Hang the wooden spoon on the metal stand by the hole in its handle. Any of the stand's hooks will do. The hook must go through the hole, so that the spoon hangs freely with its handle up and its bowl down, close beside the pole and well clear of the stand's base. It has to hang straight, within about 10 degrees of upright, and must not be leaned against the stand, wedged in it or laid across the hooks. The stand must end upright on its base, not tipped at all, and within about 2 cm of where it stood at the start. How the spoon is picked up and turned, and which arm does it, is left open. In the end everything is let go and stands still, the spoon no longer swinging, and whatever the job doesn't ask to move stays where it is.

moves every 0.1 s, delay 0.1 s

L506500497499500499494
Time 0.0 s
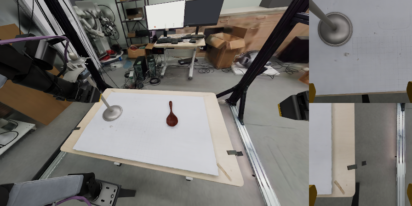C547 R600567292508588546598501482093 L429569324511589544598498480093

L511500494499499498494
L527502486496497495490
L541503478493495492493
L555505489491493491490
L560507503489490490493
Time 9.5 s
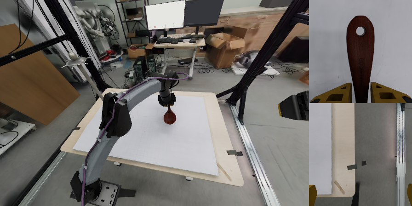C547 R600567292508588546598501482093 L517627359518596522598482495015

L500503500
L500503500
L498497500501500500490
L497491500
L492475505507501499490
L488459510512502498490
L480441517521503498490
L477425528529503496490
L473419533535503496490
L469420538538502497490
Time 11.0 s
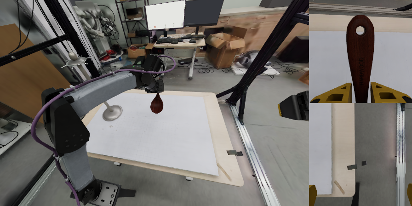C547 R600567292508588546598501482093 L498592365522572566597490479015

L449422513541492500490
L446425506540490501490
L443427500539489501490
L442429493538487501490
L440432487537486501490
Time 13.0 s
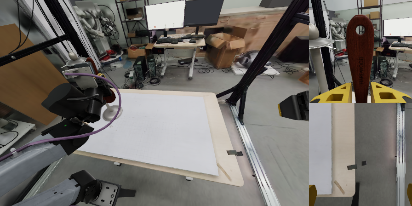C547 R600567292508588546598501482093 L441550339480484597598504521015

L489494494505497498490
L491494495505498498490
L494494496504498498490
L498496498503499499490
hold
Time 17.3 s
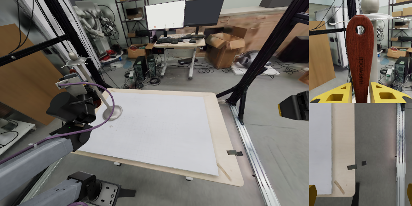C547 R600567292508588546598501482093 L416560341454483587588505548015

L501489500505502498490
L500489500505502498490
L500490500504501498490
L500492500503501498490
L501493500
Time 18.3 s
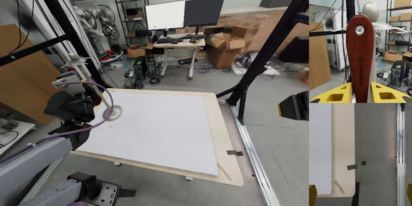C547 R600567292508588546598501482093 L416558342455481587589501546015

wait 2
L499501500500500501490
L498501501500501502490
L497501502
L497502503500503502490
L498502503500504503490
L499503504500504503490
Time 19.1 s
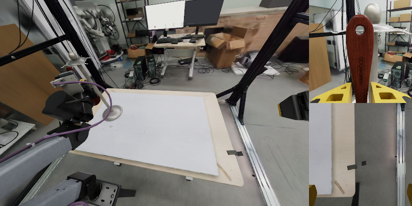C547 R600567292508588546598501482093 L414557342456479588589502545015

L500503504500505503490
L501504504500505503490
L500506505499506504490
L500507505499506504490
L500508505498507504490
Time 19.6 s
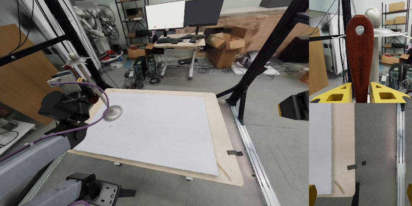C547 R600567292508588546598501482093 L413556343461477589591504541015

L501508505498507505490
L501509505498509505490
L502510505498509506490
L503511504498508504490
L505512504498506503490
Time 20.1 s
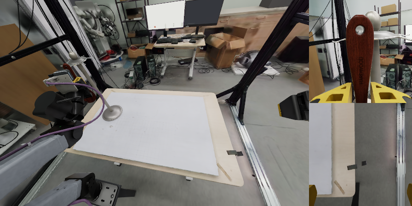C547 R600567292508588546598501482093 L411554344469474591594508534015

L505514503497504502490
L503515502497502501490
L501515502497501501490
L500515501497500501490
L500514501497500500490
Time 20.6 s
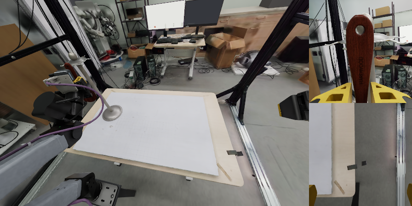C547 R600567292508588546598501482093 L412555345473474593595509531015

L500509501
L500503500
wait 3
L500500496499501500490
L501500493498503500490
L501500488495508498490
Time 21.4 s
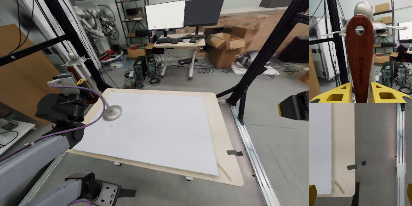C547 R600567292508588546598501482093 L412558345473476593595510530015

L501499484493513497490
L501502483490518495490
L504506487487522494490
L507509492485524493490
L509505494485526492490
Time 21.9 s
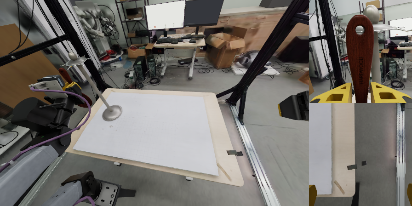C547 R600567292508588546598501482093 L408558338486484598598510516015

L510499494486527492490
L511496493487528492490
L512495495488527493490
L512499498488526492490
L512502502490519493490
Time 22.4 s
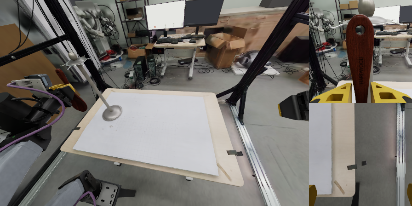C547 R600567292508588546598501482093 L406557337511498599599505489015

L511501504493513495490
L510498506496508496490
L506495505498504497490
L504493504499502498490
L503491504
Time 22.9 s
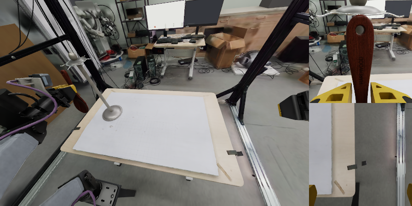C547 R600567292508588546598501482093 L407560339520503598598500480015

L504490503
L504490503
L504489502
L503489502
L503489502
L503489501
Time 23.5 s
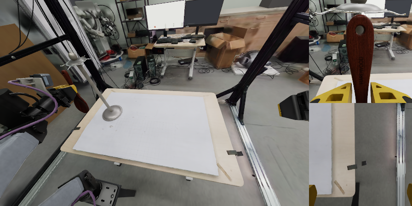C547 R600567292508588546598501482093 L407560339520503598598500480015

L503491501
L502497500
hold
L499503500
hold
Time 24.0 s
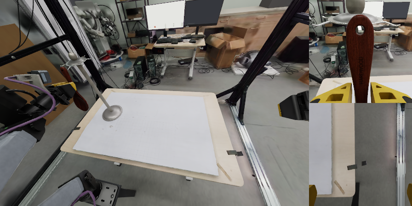C547 R600567292508588546598501482093 L408557339521502598598499479015

hold
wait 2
L501499501
L502499502
L502499503
L502499503500498500490
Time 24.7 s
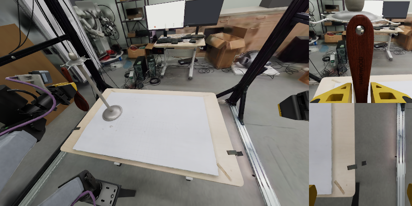C547 R600567292508588546598501482093 L409558340522503598598499478015

L500499504
L499499504500496500490
L498499504500496501490
L498499504500496501490
L498499504500496501490
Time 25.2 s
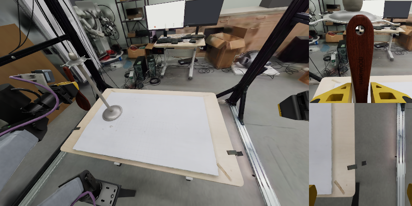C547 R600567292508588546598501482093 L410558341520503598598498480015

L498499504501496501490
L498499503501496501490
L497499502501497501490
L497499501
L497499500
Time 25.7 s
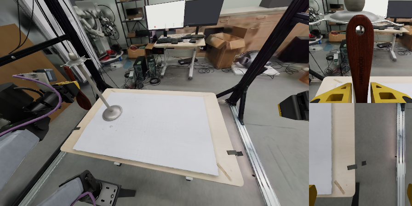C547 R600567292508588546598501482093 L410558342517503599599499483015

L498499500
hold
hold
hold
hold
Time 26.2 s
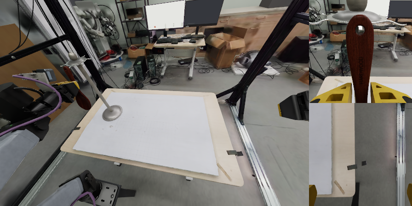C547 R600567292508588546598501482093 L409558342516503599599499484015

L500499502502500500490
L501500503503500500490
L501501505504500500490
L501501506506500500490
L501502507507500500490
L501502507507500499490
L502501507508500499490
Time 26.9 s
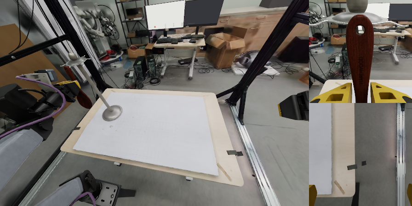C547 R600567292508588546598501482093 L409558344516499599599500484015

L501501506508500499490
L501500506508500499490
L501500506508500499490
L502500506509500499490
L502500506509500499490
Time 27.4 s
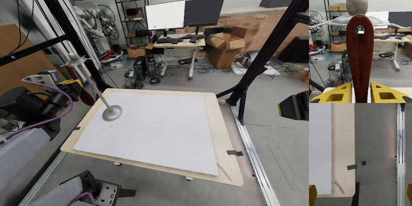C547 R600567292508588546598501482093 L410558347515490598599500485015

L502500506509500498490
L501500506509500498490
L501500503507500498490
L500501501505500499490
hold
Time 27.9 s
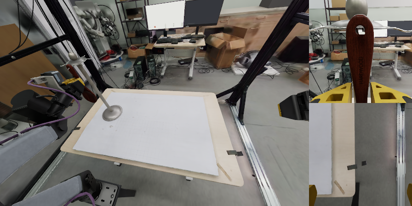C547 R600567292508588546598501482093 L410558349516482597599500484015

L501502499
L501502498
L501502498
L500502499
hold
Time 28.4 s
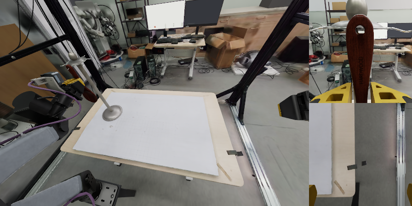C547 R600567292508588546598501482093 L410558349515480597599501484015

hold
hold
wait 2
L500502500
L500503500
L500503500499500500521
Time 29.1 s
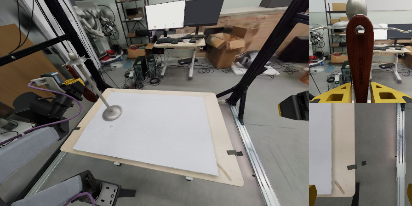C547 R600567292508588546598501482093 L410558349515480597599501484015

L500503501499500500521
L500503501499500500517
L500505501
L500506502
L500507502497500499500
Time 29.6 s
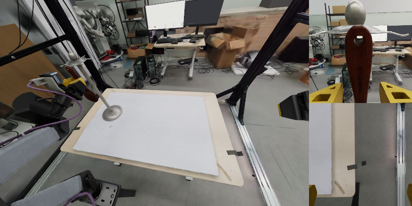C547 R600567292508588546598501482093 L410557348516478596599502484034

L499507497497500499525
L498505492497500499525
L497503480497500499514
L497497468
L496491454
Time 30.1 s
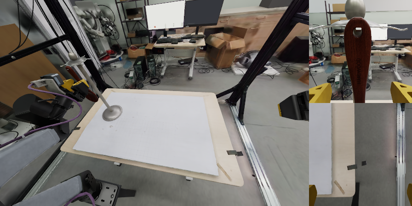C547 R600567292508588546598501482093 L409558344514479597599501486059

L498491448498502499500
L500496452496504498500
L502502458494505497500
L503508471493506496500
L504512480492506495500
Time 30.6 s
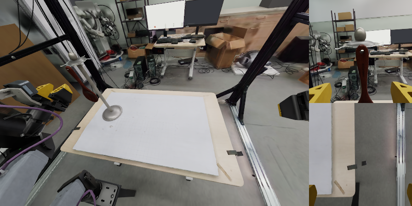C547 R600567292508588546598501482093 L406550325512474596599505489059

L505512490493506495500
L504511495494505496500
L503510498495504496500
L502509498495502497500
L501509498495501497500
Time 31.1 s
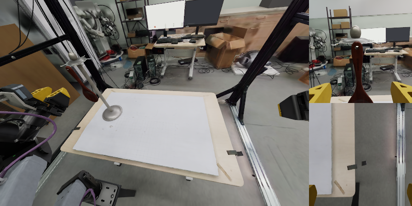C547 R600567292508588546598501482093 L408551323516477596599503485059

L500508498496501497500
L500506498497501498500
L500504499
L501503500
hold
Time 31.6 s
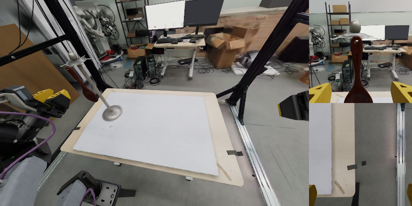C547 R600567292508588546598501482093 L407553323516480597599500484059

hold
hold
hold
hold
hold
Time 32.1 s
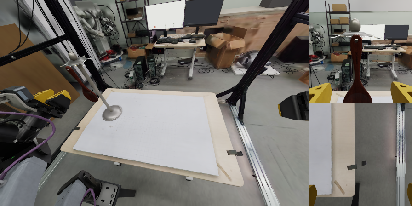C547 R600567292508588546598501482093 L408554323516480597599500484059

hold
hold
hold
hold
hold
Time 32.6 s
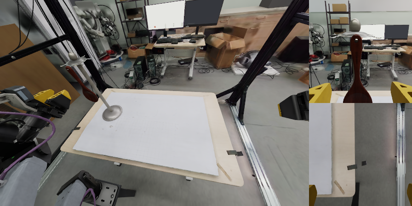C547 R600567292508588546598501482093 L408554323516480597599500484059

hold
hold
hold
hold
hold
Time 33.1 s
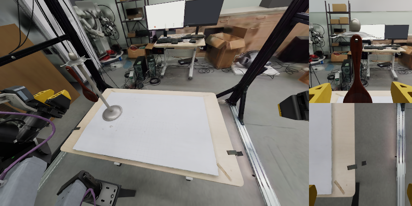C547 R600567292508588546598501482093 L408554323516480597599500484059

done
